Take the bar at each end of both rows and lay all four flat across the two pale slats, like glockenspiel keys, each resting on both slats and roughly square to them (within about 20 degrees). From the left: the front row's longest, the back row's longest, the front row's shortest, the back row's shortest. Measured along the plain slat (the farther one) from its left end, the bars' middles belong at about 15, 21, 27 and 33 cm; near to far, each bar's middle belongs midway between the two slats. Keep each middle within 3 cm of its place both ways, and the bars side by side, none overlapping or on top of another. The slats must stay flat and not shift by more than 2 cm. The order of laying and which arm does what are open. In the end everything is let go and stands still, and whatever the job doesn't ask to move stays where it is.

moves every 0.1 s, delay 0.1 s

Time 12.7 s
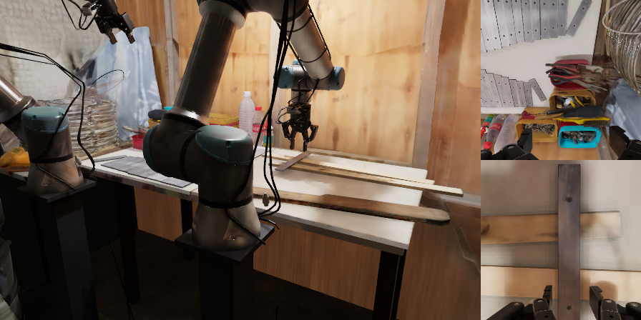C517 R556589568500600500415500553046 L394493587525587543413501549088

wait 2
R483499502
R440499503
R386500499500499500500
R394498499
R363498489
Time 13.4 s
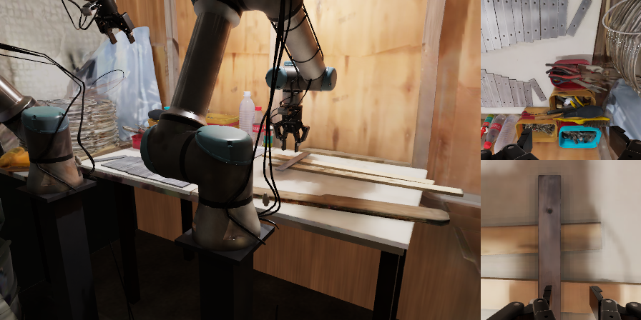C517 R544590568500600499415500553046 L394493587525587543413501549088

R396498489
R385499481501498500500
R401499479
R425499483
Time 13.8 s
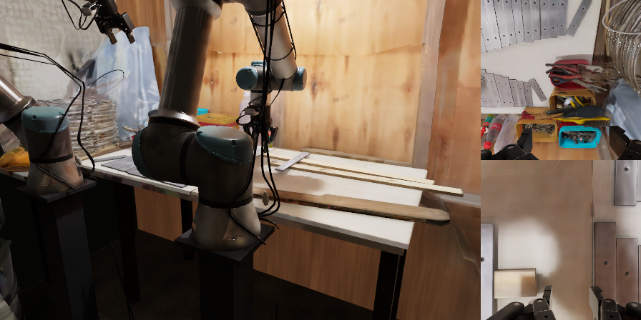C517 R516590565500600499415500552046 L394493587525587543413501549088

R451499488
R473498493
R487498497
R494498499
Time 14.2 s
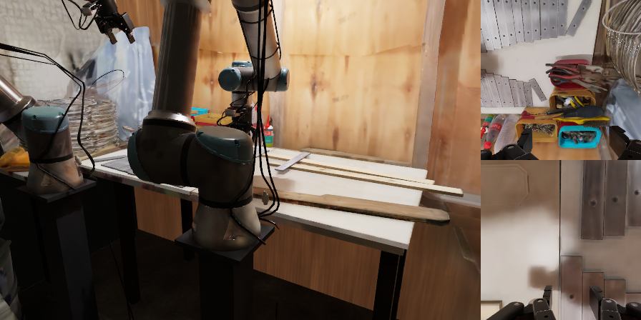C517 R501590562500600499414500552046 L394493587525587543413501549088

R497498500
hold
R501499501
R502499501
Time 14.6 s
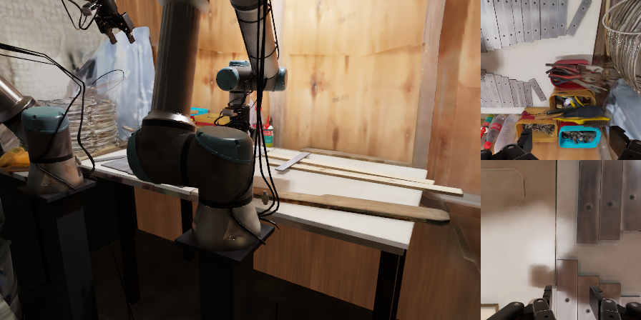C517 R500590562500600500414500551046 L394493587525587543413501549088

R503500501
R502500501
R502500501
hold
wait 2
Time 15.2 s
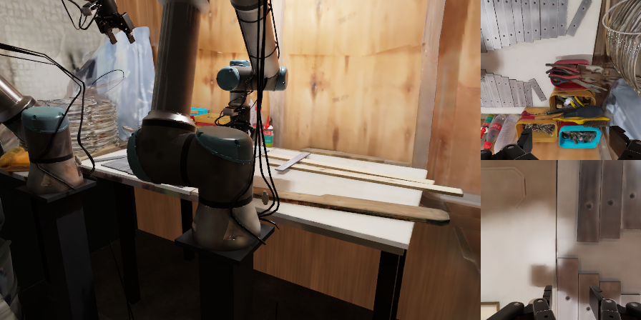C517 R500589562500600500414500551046 L394493587525587543413501549088

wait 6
R498503495500500500493
R495507491500500500493
R493510487500499500493
R492511484
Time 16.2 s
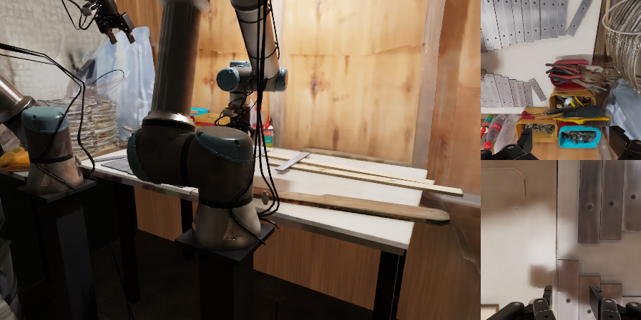C517 R500591561500600500414500551043 L394493587525587543413501549088

R492511483
R493513485
R494514487
R496512491
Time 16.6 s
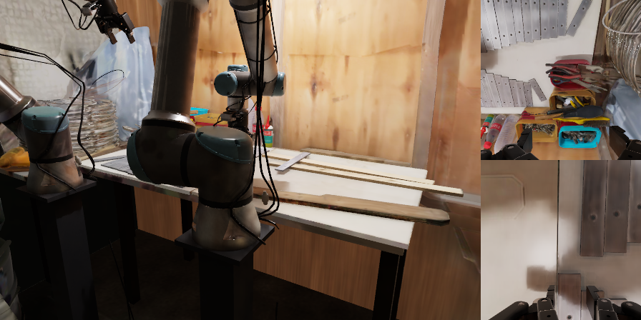C517 R498594557500600500414500551039 L394493587525587543413501549088

R497512495
R498512497
R499512498
R499511499
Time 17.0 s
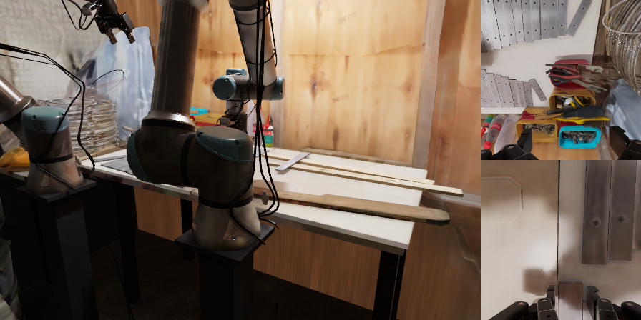C517 R497597556500600500414500551039 L394493587525587543413501549088

R500509499
R500507500
R500505500
R500503500
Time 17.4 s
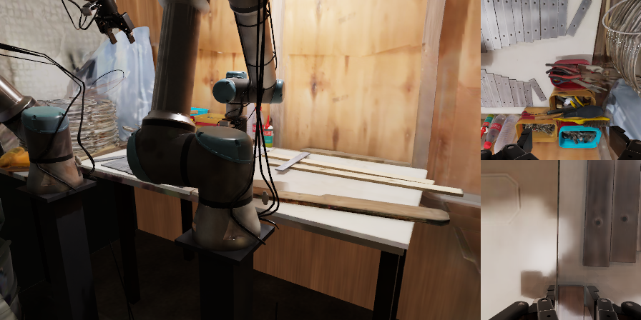C517 R497599556500600500414500551039 L394493587525587543413501549088

R500502500500500500461
R500501499500500500461
R500501499500500500461
hold
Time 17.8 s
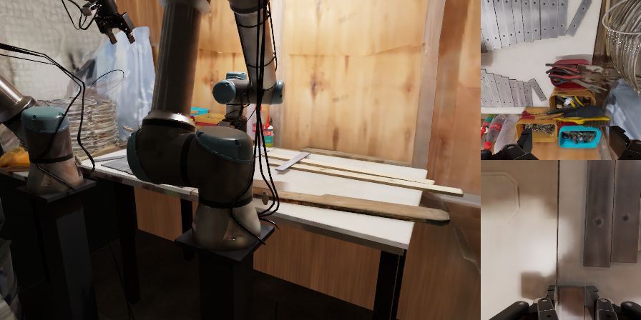C517 R497599556500600500414500551034 L394493587525587543413501549088

R500500500500500500472
R500500499500500500472
R500500499500500500472
hold
R500495499
R500490499
R500484499
R500478500
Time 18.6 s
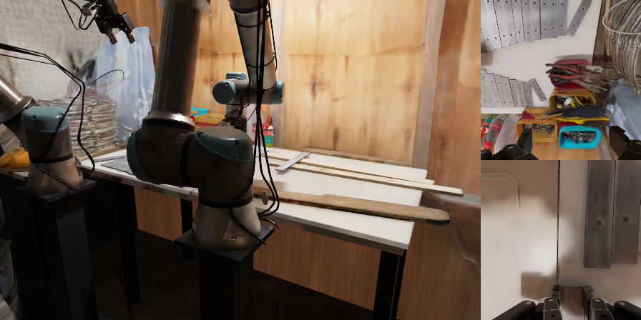C517 R497599555500600500414500551028 L394493587525587543413501549088

R501474502
R501477502
R501482502
R501488502
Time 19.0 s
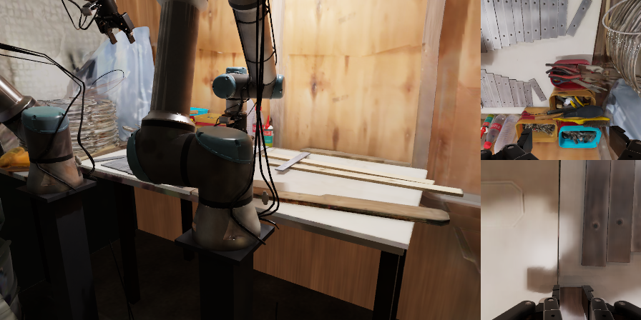C517 R497595555500600499414500551028 L394493587525587543413501549088

R500492502
R500494502
R500496502
R501496502
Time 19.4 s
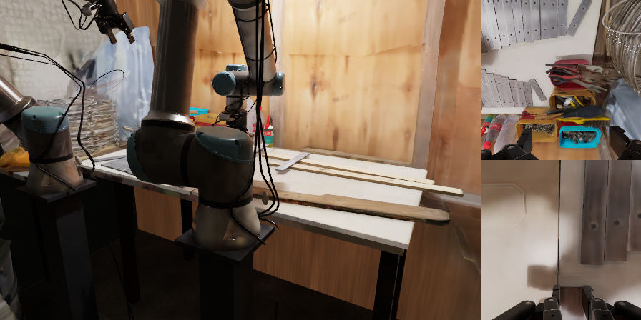C517 R497593555500600500414500551028 L394493587525587543413501549088

R500498501
hold
hold
hold
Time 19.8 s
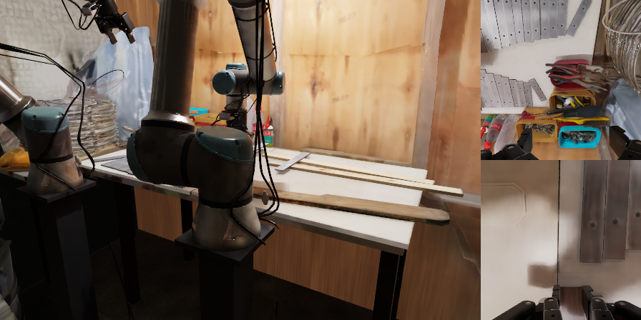C517 R497592555500600500414500551028 L394493587525587543413501549088

R513500496
R547500484
R590500465500501500490
R627500441500502500490
R609500447
R616501431500502500490
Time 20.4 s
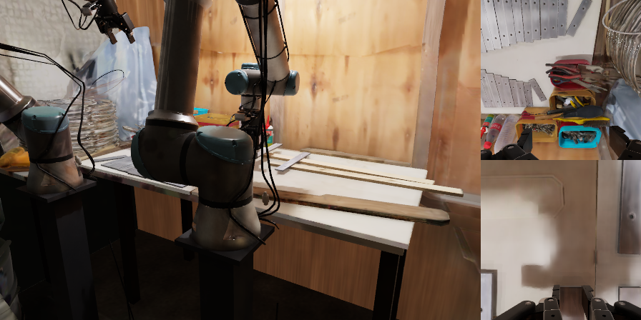C517 R514592549500600500414500551028 L394493587525587543413501549088

R607501426499502500490
R581501440
R564501447
R539501465
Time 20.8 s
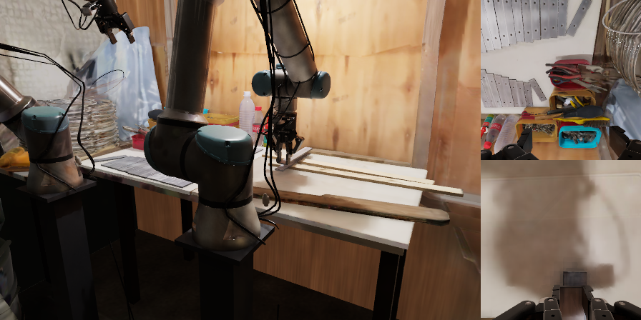C517 R540591533500600500415500553028 L394493587525587543413501549088

R523501478
R512502487
R506502493
R502501496
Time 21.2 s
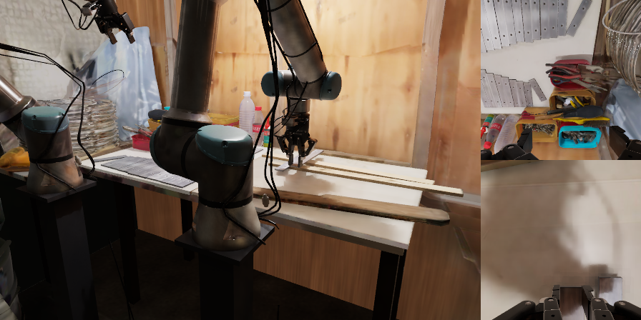C517 R547591527500600500415500553028 L394493587525587543413501549088

R501501498
hold
hold
hold
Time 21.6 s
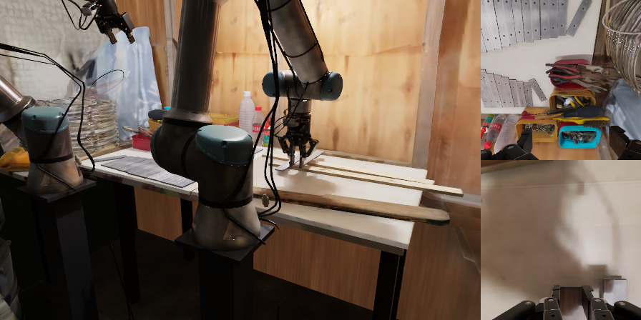C517 R548592526500600500415500553028 L394493587525587543413501549088

R499505501
R499509501
R499512501
R499514500
R499513500
R499511500
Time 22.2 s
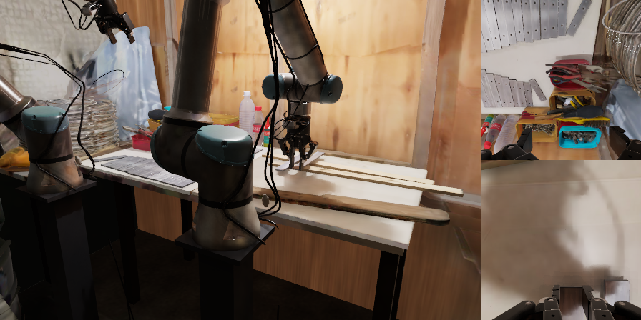C517 R548594526500600500415500553028 L394493587525587543413501549088

R499508500
R499505500500501500518
R499503500500501500518
R499502500500500500518
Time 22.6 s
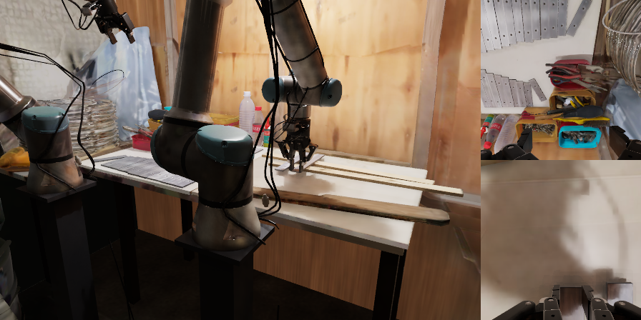C517 R548596526500600500415500553028 L394493587525587543413501549088

R499502500500500500518
R499495500500500500511
R500489500
R500482500
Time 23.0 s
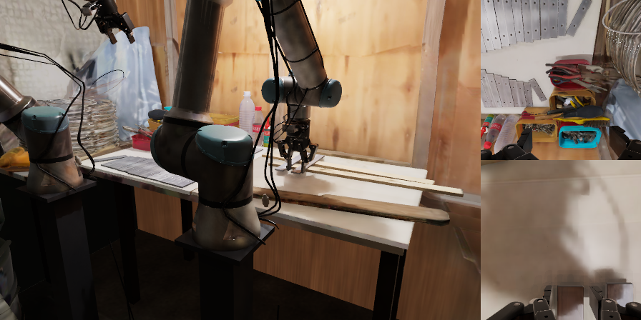C517 R547596526500600500415500553046 L394493587525587543413501549088

R501477501
R501474501
R501479501
R501484501
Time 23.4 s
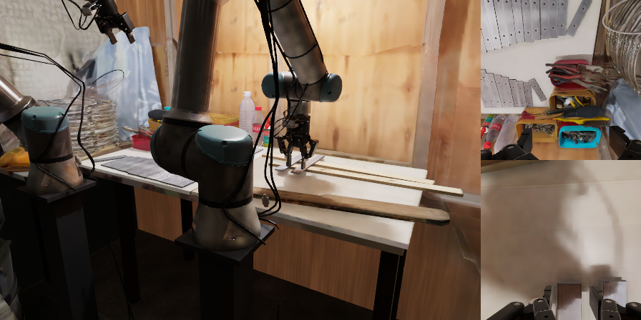C517 R547592526500600499416500554046 L394493587525587543413501549088

R501490501
R501493501
R501495501
R501496501
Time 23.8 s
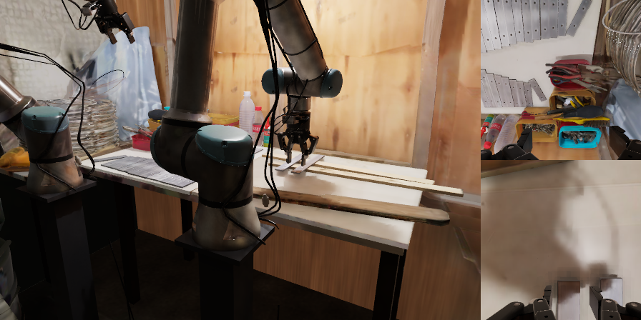C517 R547590526500600499416500554046 L394493587525587543413501549088

R501497501
R501498501
hold
hold
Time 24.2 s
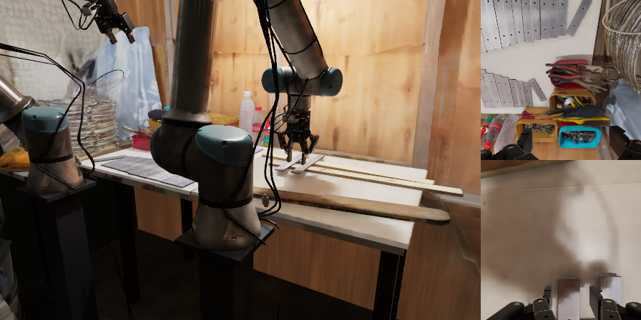C517 R547589526500600500416500554046 L394493587525587543413501549088

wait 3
R508493499501501500500
R530472496504502500500
R561439488508505498500
R593401474513508496500
R581411475512507496500
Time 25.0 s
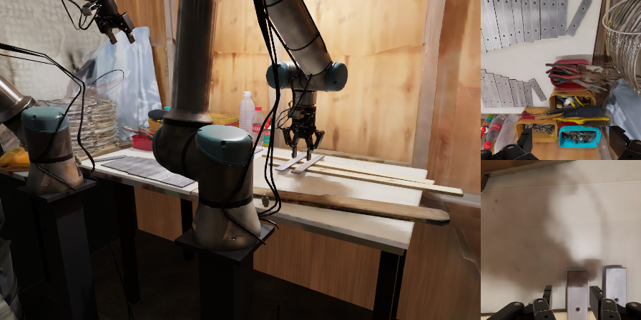C517 R554583525501600503416499555046 L394493587525587543413501549088

R595385457514509493500
R569412464510506495500
R577388445512508492500
R556413455509506493500
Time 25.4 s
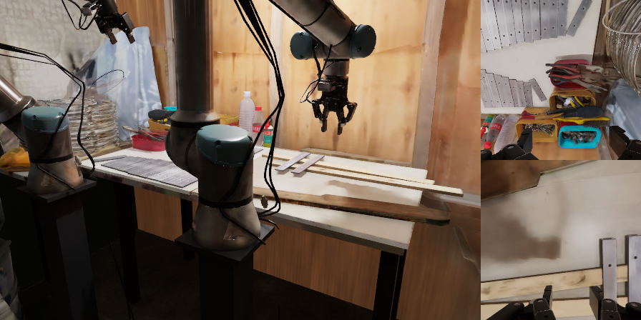C517 R575558518506599513420497560046 L394493587525587543413501549088

R560392437510507490500
R543417450507506492500
R541403438508506490500
R533403435507506490500
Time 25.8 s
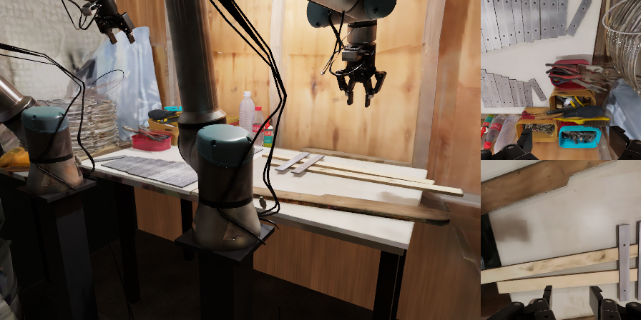C517 R589535505513597520423497564046 L394493587525587543413501549088

R525414442506506491500
R516437457504504493500
R509461473503503495500
R504479485502501497500
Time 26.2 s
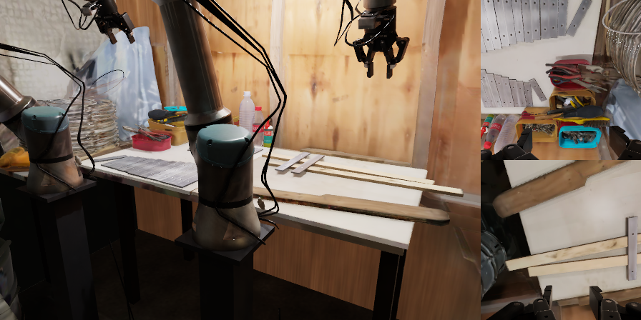C517 R596515491521595524426500567046 L394493587525587543413501549088

R502490493
R501495496
R500498498
hold
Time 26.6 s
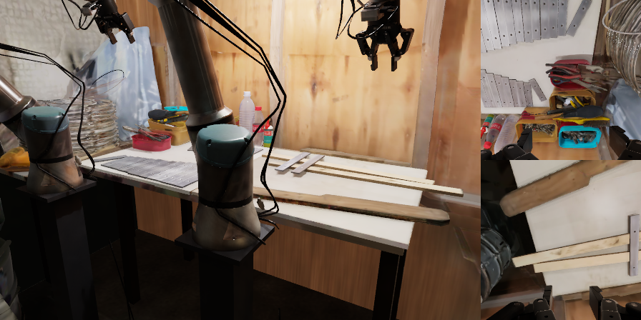C517 R597511489523594525427500568046 L394493587525587543413501549088

hold
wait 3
L501504501
L505517503500502501500
L510537506499505501500
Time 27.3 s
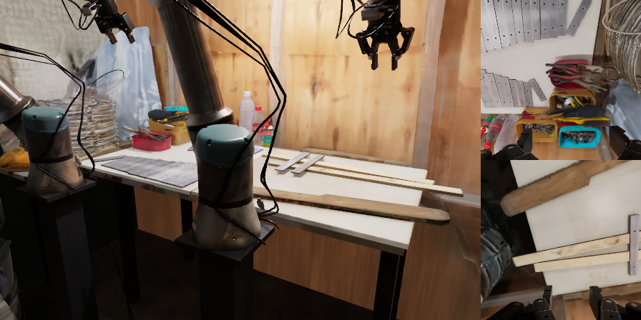C517 R597511488524594526426500568046 L394493587525587543413501549088

L514561509498509502500
L517586510498512503500
L515608508497515504500
L511626502497517504500
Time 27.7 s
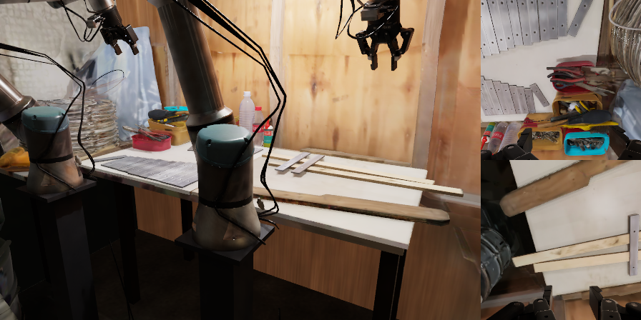C517 R597511489523594525426500568046 L397506589526588540416501554088

L506601499498514503500
L500609491498515503500
L492615483498516502500
L485625473498518502500
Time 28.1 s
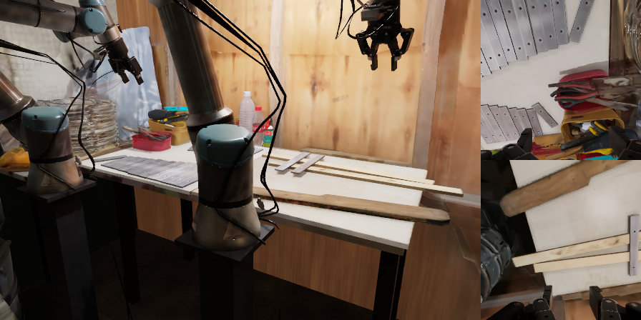C517 R597511489523594525426500568046 L399532589529589535423499564088

L485599475498515502500
L479598467498515501500
L475593460498515501500
L471591454499515501500
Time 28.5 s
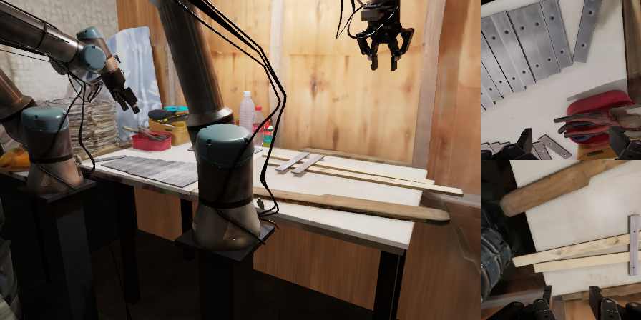C517 R597511489523594525426500568046 L396559583532590530433499574088

L469584451499515501500
L471570454499513500500
L477551463499510500500
L484532475499506500500
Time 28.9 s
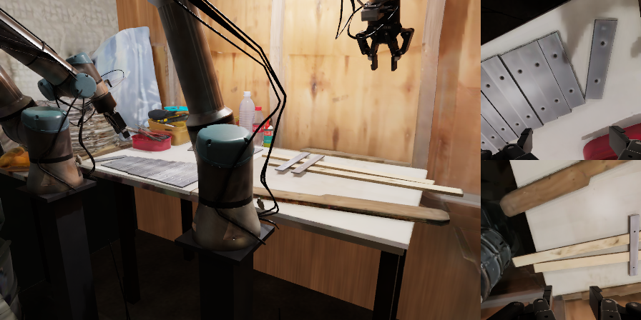C517 R597511489523594525426500568046 L389579573534591525442500582088

L491518485500503500500
L495509492
L497505496
L499502498
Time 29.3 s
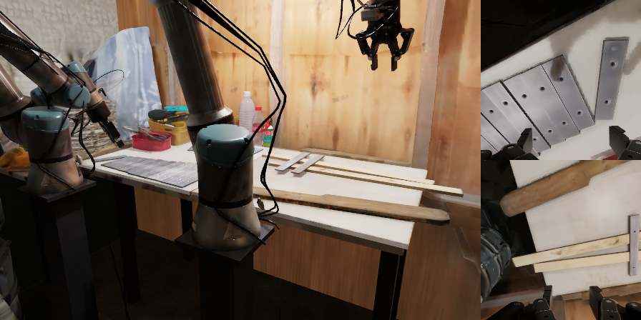C517 R597511489523594525426500568046 L386585568535591523445500584088

hold
hold
hold
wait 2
L494502501500500500460
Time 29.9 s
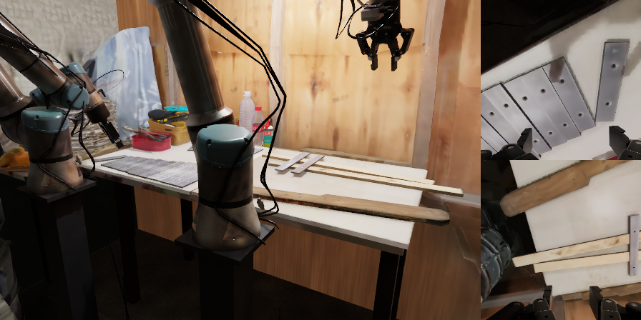C517 R597511488523594525426500568046 L386585568535591523445500584088

L489504502500500500460
L483506503500500500460
L480507503
L480507503499500500471
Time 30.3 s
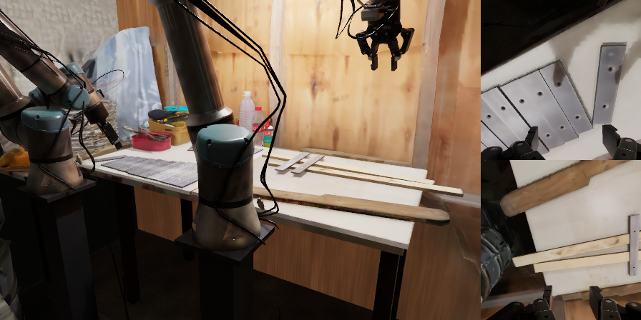C517 R597511488523594525426500568046 L384586568535591524445500584068

L479507503499500500487
L478507503
L478507504
L477507505
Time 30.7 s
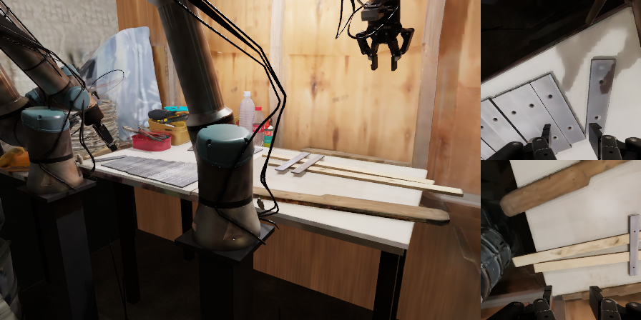C517 R597511489523594525426500568046 L379588569535591523445500584047

L479507504
L479507504
L478507504
L478507504
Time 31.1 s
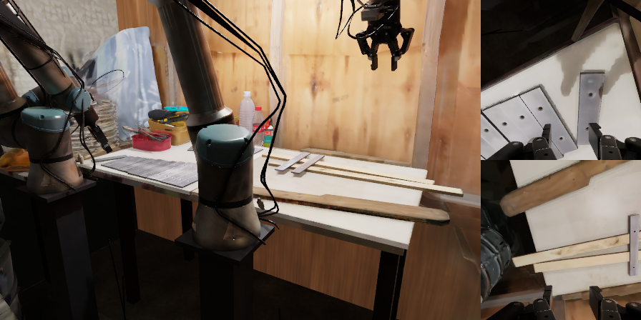C517 R597511489523594525426500568046 L373589570535591523445500584047

L477507504
L479507504
L480509504
L482512504
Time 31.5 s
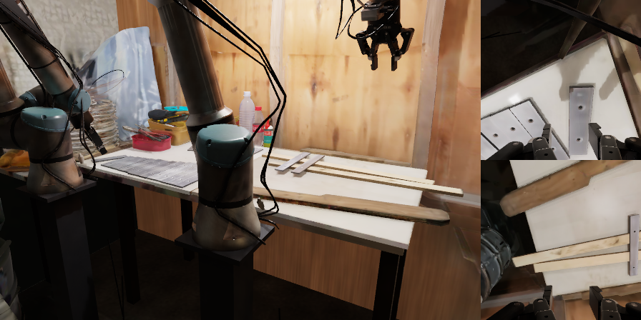C517 R597511489523594525426500568046 L368591571535591523445500584047

L483515504
L485515503
L489515502
L493514502
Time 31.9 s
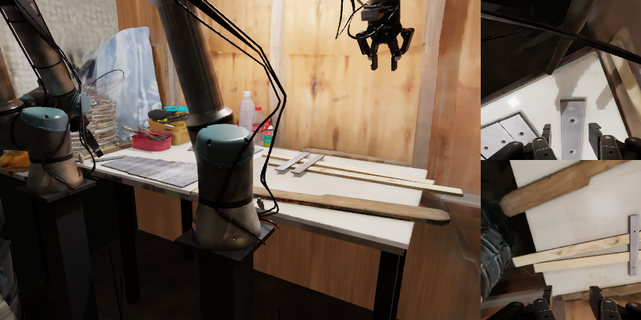C517 R597511489523594525426500568046 L364594571535591523445500584047

L496513501
L498512500
L499509500
L499507499
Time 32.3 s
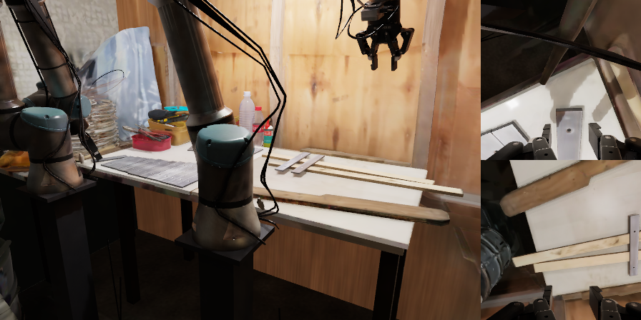C517 R597511489523594525426500568046 L363597572535591523445500584047

L500505499
L500503499
L500502499500500500460
L500502500500500500460
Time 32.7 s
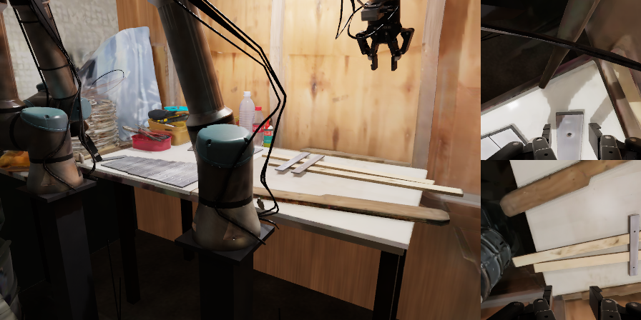C517 R597511489523594525426500568046 L363599572535591523445500584047

L500501500500500500460
hold
L500501500500500500466
L500501500500500500472
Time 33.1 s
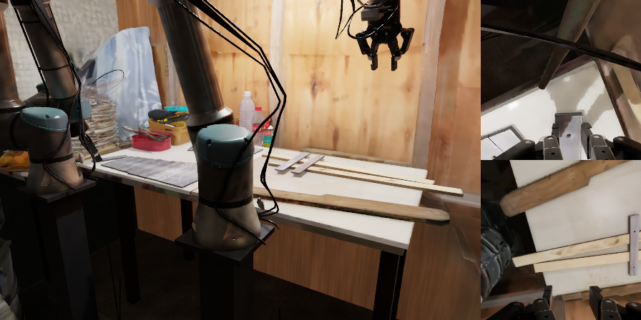C517 R597511489523594525426500568046 L363599572535591523445500584028

L500501499500500500472
L500501499500500500472
L500495499
L501490498
